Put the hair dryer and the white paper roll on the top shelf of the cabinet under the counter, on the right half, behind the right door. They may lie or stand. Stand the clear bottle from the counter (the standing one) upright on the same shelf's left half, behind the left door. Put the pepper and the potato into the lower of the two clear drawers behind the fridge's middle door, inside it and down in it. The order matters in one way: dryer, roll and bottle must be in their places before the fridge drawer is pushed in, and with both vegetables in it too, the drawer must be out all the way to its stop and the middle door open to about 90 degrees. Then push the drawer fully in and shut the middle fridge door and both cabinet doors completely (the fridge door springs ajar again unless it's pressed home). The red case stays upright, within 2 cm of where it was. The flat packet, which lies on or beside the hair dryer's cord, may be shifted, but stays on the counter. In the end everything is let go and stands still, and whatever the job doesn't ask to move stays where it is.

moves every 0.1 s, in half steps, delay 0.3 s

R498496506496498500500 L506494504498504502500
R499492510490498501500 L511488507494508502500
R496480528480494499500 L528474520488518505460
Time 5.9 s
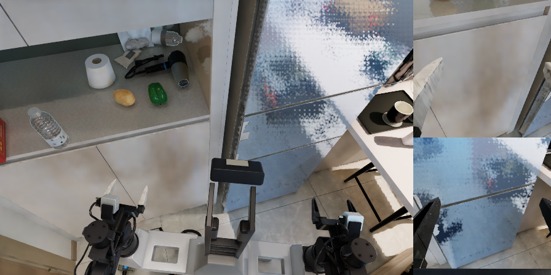C556 R601689324507510599600501493102 L443686332516506599599501484101

R493470543472492498500 L540460529485526509460
R485466567460488499460 L560456552479534512460
R482466586454490499460 L577456566477540512466
R478466604450488498460 L582472582477536514479
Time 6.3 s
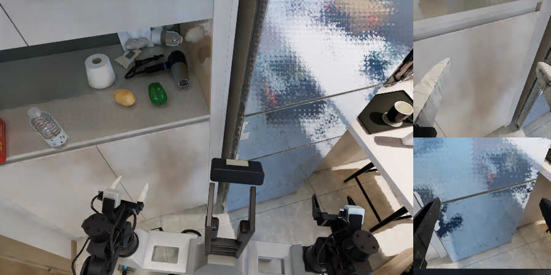C556 R601686327505518598600500495102 L446684335523512596597502476077

R470470613450488496460 L614486578479548512493
R467474619452488496460 L606500582481540511500
R463478621454488497461 L604506581485536511500
R465482617456492497477 L604510579489532509500
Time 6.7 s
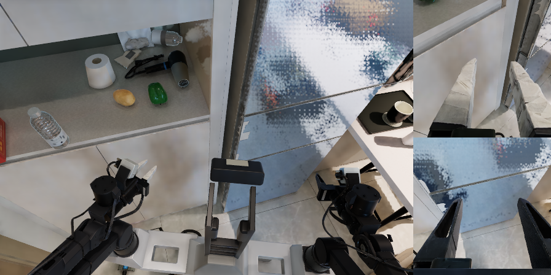C556 R597678343499545589600499502048 L461676348546528584587505451035

R462486611460492497494 L608512576490532507500
R463490603464492497500 L608516574490532507500
R465492599466492497500 L608520576492530507500
R468496587470494498500 L608524574492530505500
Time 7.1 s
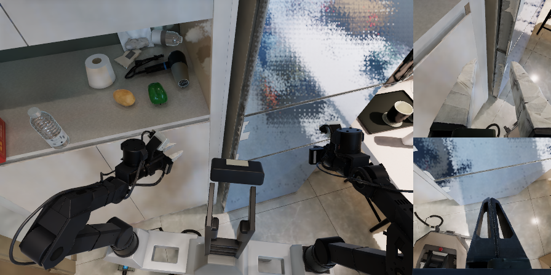C556 R591673364494569572600498510000 L482678363562540567572505431035

R472500580476494500500 L607528570492530505500
R478504556484496499500 L607528570494528504500
R485504539490496499500 L609528570494528502500
R491502517494498500500 L601528565496528502500
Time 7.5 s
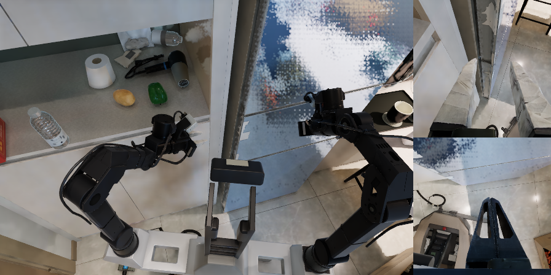C556 R585671381493583555599499514000 L502682377573546550555503417035

R495498508 L595528559498526502500
L575518543498516500500
L558510528500510498500
L547500515502506498500
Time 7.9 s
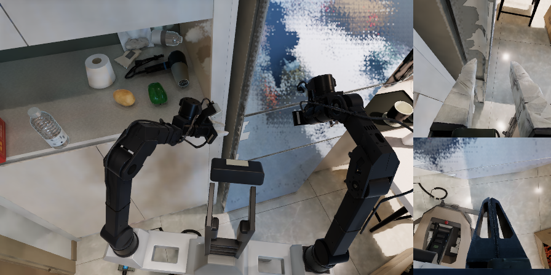C556 R583672388492587549599500516000 L522688390580550533538500408035

L543496513
L539496507
L533498508
L520500503500500500465
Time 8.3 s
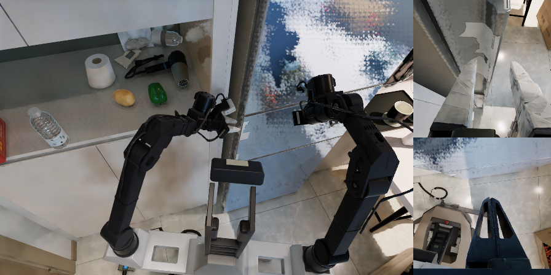C556 R583672388492587549599500516000 L533691396582550528532500405035

L508498501500500500465
L502498498500500500480
L502498500500500500492
L502498500500500500492
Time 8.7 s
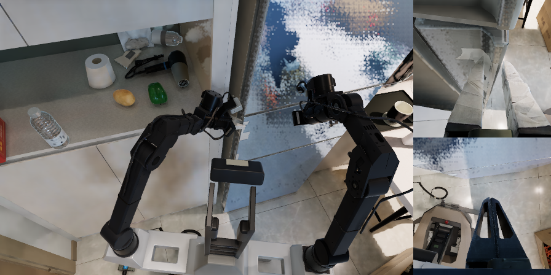C556 R583672388492587549599500516000 L538691397582550527532500405014

L502498500500500500492
hold
hold
hold
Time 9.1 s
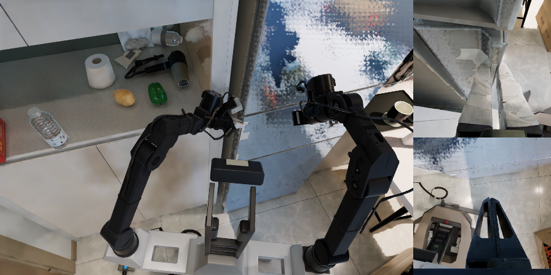C556 R583672388492587549599500516000 L538691397582550527532500405009

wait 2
L505498492500498500492
L509498481500496500492
L515498465500492500492
L522500450500494498491
L534500423498496498491
L546500396496498500491
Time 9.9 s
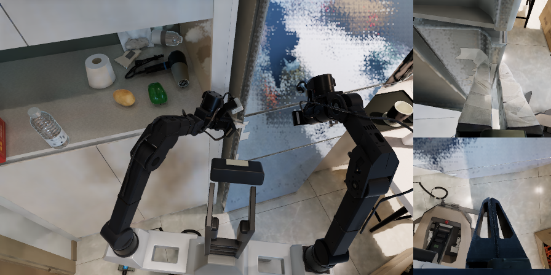C556 R583672388492587549599500516000 L538691397581550531536500407010

L559498369494504498490
L573498348492510499490
L576500356496508498490
L552498412502490498491
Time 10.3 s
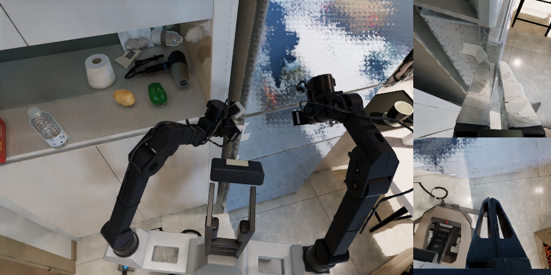C556 R583672388492587549599500516000 L539691393573549547553503415011

L541498437502482498492
L547498432502482498492
R500508500498500498500 L551498432502484498492
R502516498 L551498432500486500492
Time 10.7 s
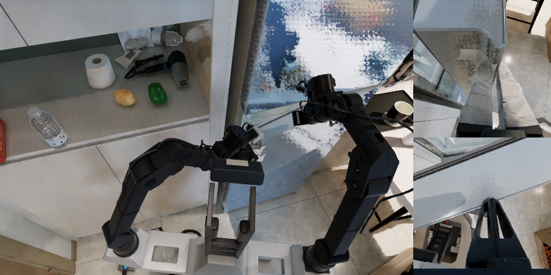C556 R583672388492587549599500516000 L552691368574551545552500415009

R502538498492500499500 L553498436500486500492
R504556496488500497500 L554496440502486500492
R506564496488500497500 L539496457502490500492
R506568496486500497500 L526496472502494500492
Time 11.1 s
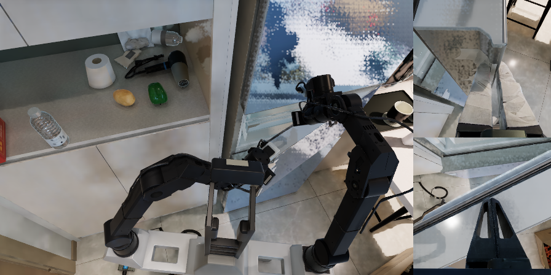C556 R583673388492587548599500516000 L561691354568551554562500422009

R506552496488502499500 L509500491500496500532
R506536500492502499500 L502498500500498500532
R504518500 L498500502500500500523
R504510500 L498500502500500500505
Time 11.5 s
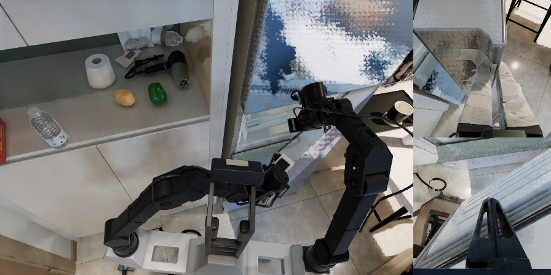C556 R582684387493591542599500516000 L568691346564550558567500426013

R504506500
R504504500
R504504500
R504504500
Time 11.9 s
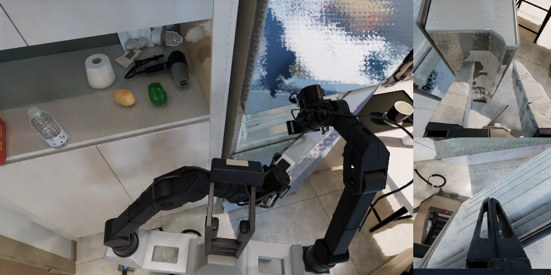C556 R583686387493591540599500516000 L569691346564550558567500426039

R504504500
R504504502
R504504500
R504504500
R504504500
R504502502
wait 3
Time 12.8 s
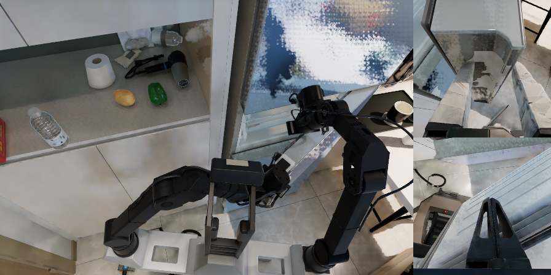C556 R583687387493592540599500516000 L569691346564550558567500426039

R504502500
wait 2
R508500493 L491500493
R513502485496502500500 L483500485
R520500474494506498500 L462500469
R524498468496506498500 L447498456
R535498455498508498500 L434494473
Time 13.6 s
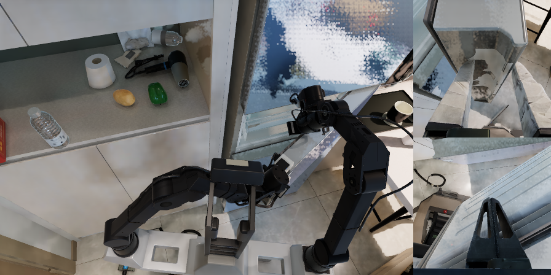C556 R584687386494592539599500515000 L568691346564550559568500426039

R542500447498512500500 L428490497500498500500
R548498442498516500500 L414484534
R550496442500516500500 L406482557500494502500
R562494437502522500500 L399478570500492500500
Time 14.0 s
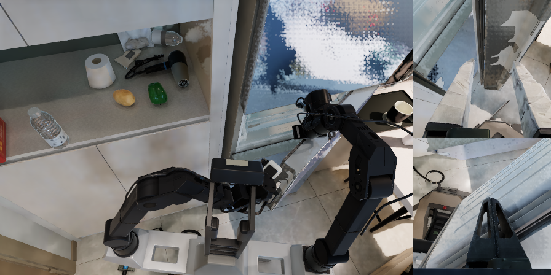C556 R589688380496593537599500511000 L557690341564550559568500426039

R571494433502526500500 L401476568500494500500
R577494430502530500500 L399478570500492500500
R581496432502534500500 L399476570500492500500
R583496436502536500500 L399478570500492500500
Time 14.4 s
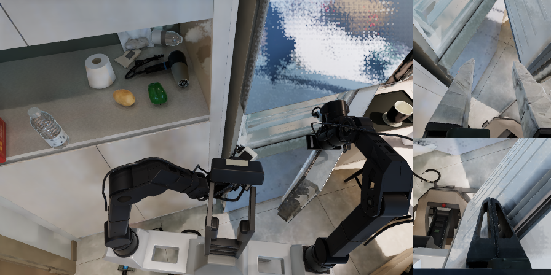C556 R600688369501593536600500498000 L539686351562550561570500428039

R586496442502538500500 L399476570500492500500
R586498445502540500500 L410482561500494502500
R587498449500540500500 L422484552500494502500
R583498458500538500500 L446490534
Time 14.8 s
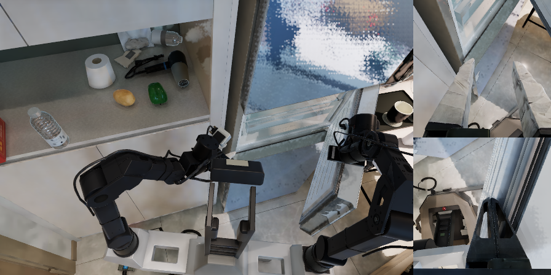C556 R616688357509593535597500475000 L520681365560549563572499431039

R582498464500536500500 L464494523
R582500466500534500500 L485500509
R584500472500532500500 L494502504
R579500478500530500500
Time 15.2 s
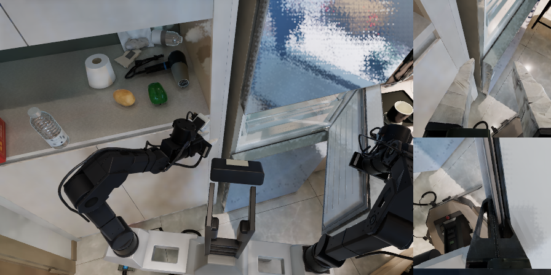C556 R633687347518593532586500450000 L507678374558549565574500433039

R575500482500526500500
R571500487500522500500
R567500489500520500500
R566502491500518500500
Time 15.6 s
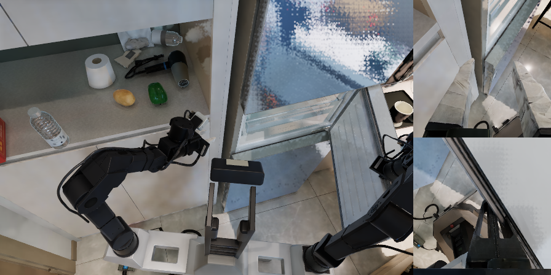C556 R648687342525593527574500432000 L506677375558549565575500434039

R566502491500518500500
R566502493500516502500
R566502495500516502500
R560502498500512500500
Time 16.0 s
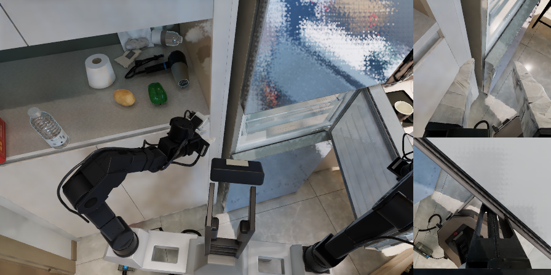C556 R661687339529593523564500423000 L506678375558550565575500433039

R552502500500510500500
R548502500500508500500
R548502502500508500500
R546502503500508500500
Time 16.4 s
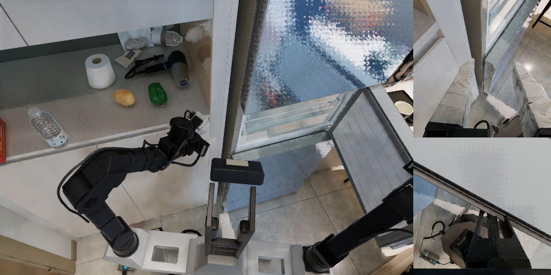C556 R673687338531593521557500418000 L506678375558550565574500433039

R546502503500506500500
R540502503500506502500
R536502503
R534502505500504500500
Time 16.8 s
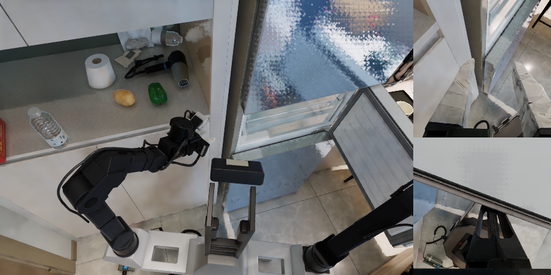C556 R681687339532593520553500415000 L506678375558550565574500433039

R533502506
R528502504
R524502502500504500500
R514500501
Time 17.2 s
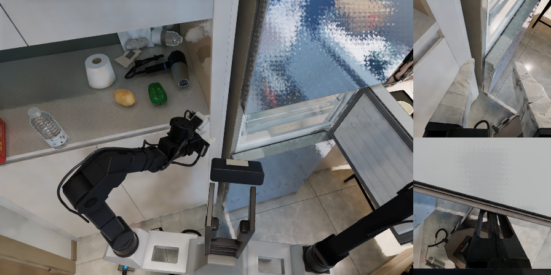C556 R688687339532593519550500413000 L506678375558550565574500433039

R506500502
hold
hold
hold
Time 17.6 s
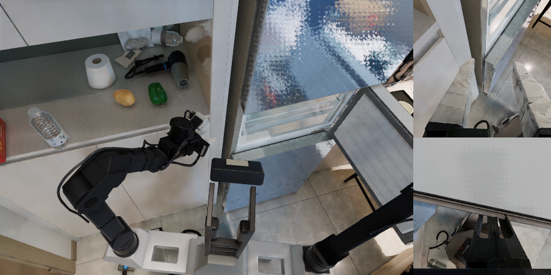C556 R692687340532593518549500413000 L506678375558550565574500433039

hold
R493502509502500502500
R485504515504500504500
R474504524508498503500
R464506533510496505500
R458506533510496505500
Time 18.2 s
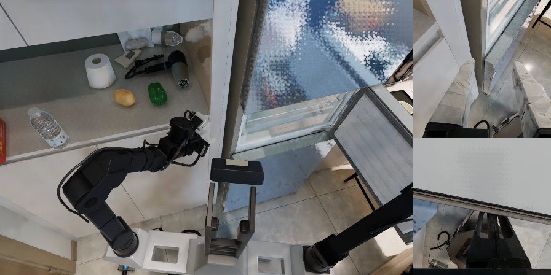C556 R692688340532593518548501412000 L506678375558550565574500433039

R460504533510498505500
R455506537513498507536
R451508544515498507536
R432514561519496511526
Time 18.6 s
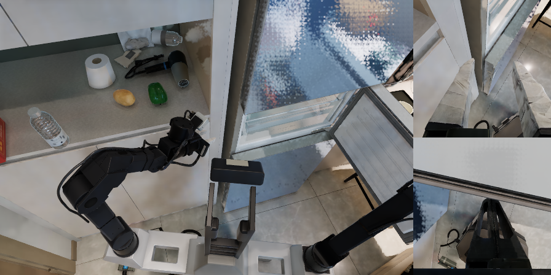C556 R686689346528593525548509413000 L506678375558550565574500433039

R415516576525494514507
R404520585527494516500
R402524587529494516500
R404530591529494518500
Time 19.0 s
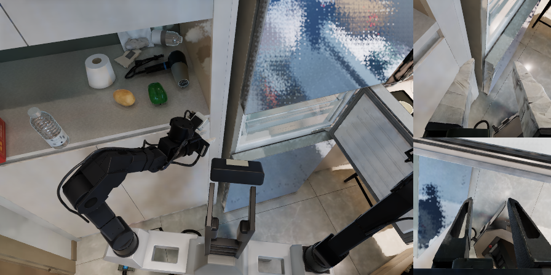C556 R676692356522591536546523414036 L506678375558550565574500433039

R407534593530494520500
R415540597530492522500
R419546598532492522500
R429558599530492524500
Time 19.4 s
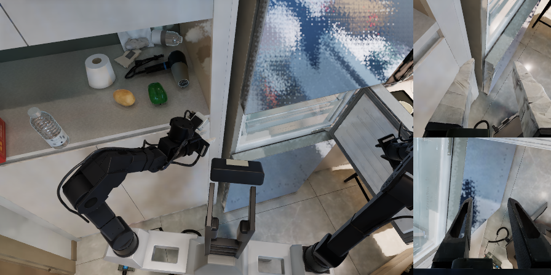C556 R658697375511583555542547422036 L506678375558550565574500433039

R429564599528490526500
R437568601528492528500
R437570601530492528500
R439574599530492526500
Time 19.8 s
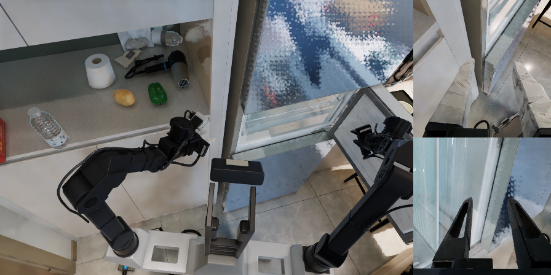C556 R644703396497567574535570438036 L506678375558550565574500433039

R437578599530492526500
R437578593528492526500
R440576589528492526500
R451560570523492518500
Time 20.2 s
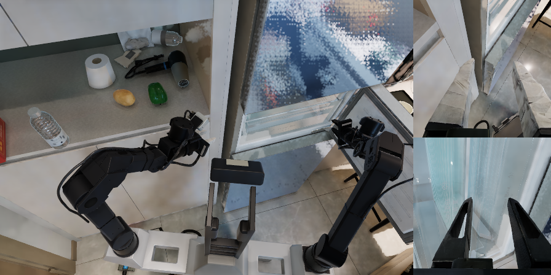C556 R634713417483545588522588459036 L506678375558550565574500433039

R462550553517494513500
R473530542511498507500
R481514540506498502500
R485506537
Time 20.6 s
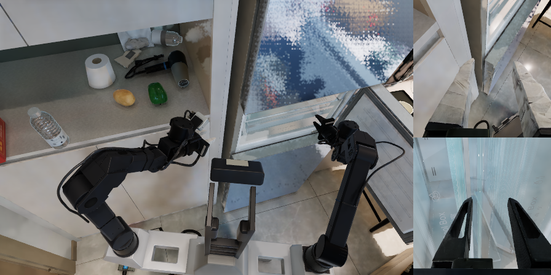C556 R624724432474525593508597476036 L506678375558550565574500433039

R487502539
R486504533
R486504529
R491502517500500500465
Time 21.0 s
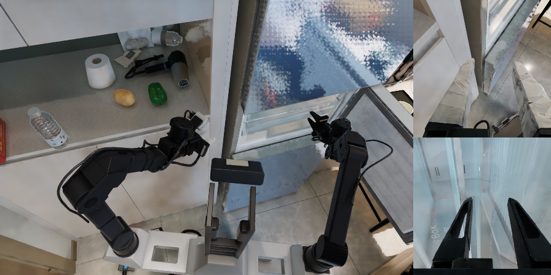C556 R621727440473521594506598480036 L506678375558550565574500433039

R494500506500500500465
R496502502498500500479
R496504500498500500479
R496504500498500500479
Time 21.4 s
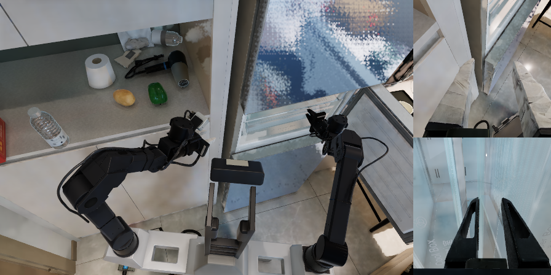C556 R620727444473520594506598481022 L506678375558550565574500433039

R496504500
R494504500
R496504500
R496504500
R494504500
R496504500
R496504500
R496504500
R496504500
R496504500
R496504500
R496504502
R496504500
R497504492
R501504484500498500490
R507502461500494500490
R516502441500492500490
R518502418498488500490
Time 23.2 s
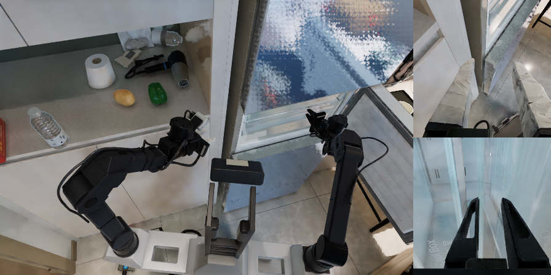C556 R620727444473520594506598481022 L506678375558550565574500433039

R523502406498488500490
R525502398500488500490
R526502396500488500490
R524502396500486500490
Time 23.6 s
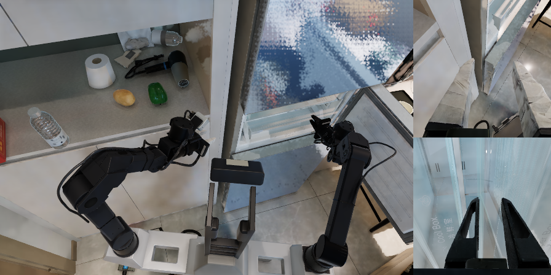C556 R623727433469520593506598481022 L506678375558550565574500433039

R524502396498488500490
R526502396498488500490
R526502396500488500490
R521502408500490500490
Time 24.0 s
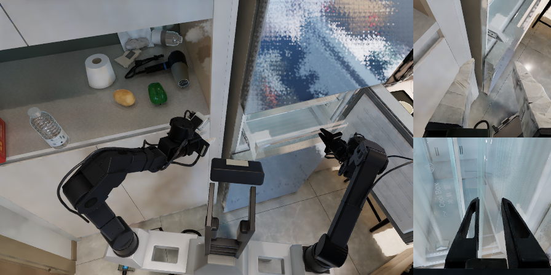C556 R629727414463520591508598481022 L506678375558550565574500433039

R518502420500492500490
R514502441
R511502455
R507502463
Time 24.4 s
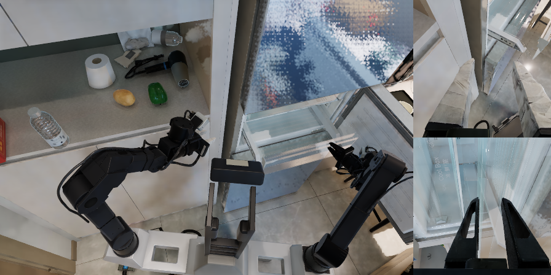C556 R634727397457521588509598482022 L506678375558550565574500433039

R507502463
R506502467
R506502471
R503502482
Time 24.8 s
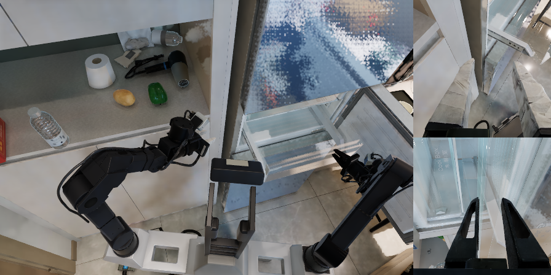C556 R637727389456521587510598482022 L506678375558550565574500433039

R499502488
R499502492
R499502492
R499502492
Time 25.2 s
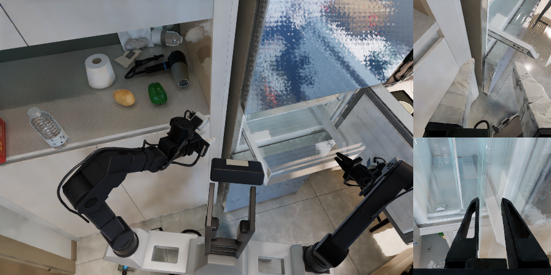C556 R638727386455521587510598482022 L506678375558550565574500433039

R499502492
R499502492
R499502492
R499502492500500500523 L494496506498494500500
R499502492500500500523 L489494511498488500500
R499502492500500502519 L474486526498478500540
R502498496 L463482537496470500540
R507498483 L448474554494456500540
R510494473 L437468565492448501528
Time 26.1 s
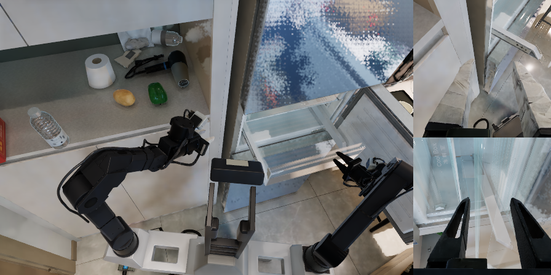C556 R637728385455521587509598481043 L504678376554551567578500437047

R509488461504498498500 L429464571492442503515
R505478456506496496500 L423466574492438503505
R479460463513490489500 L421466574492438503500
R456444473519484483500 L419468572492438503500
